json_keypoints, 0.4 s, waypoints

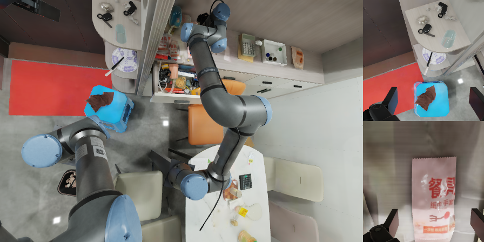R 798 -127 270, 5 2 -100, 36 -93 0, 87. L 379 373 645, 49 0 -87, 0 -100 0, 88. Camera 143 60 1086, 19 -30 -94, 29 -89 34
{"right": {"points": [792.2, -129.0, 389.9, 778.9, -76.8, 270.0, 817.0, -177.0, 270.1]}, "left": {"points": [319.8, 373.3, 749.8, 379.0, 319.5, 645.4, 378.6, 427.1, 645.2]}}

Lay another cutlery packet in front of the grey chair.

{"right": {"points": [794.5, -128.4, 358.6, 781.1, -76.0, 238.7, 819.3, -176.5, 238.8]}}
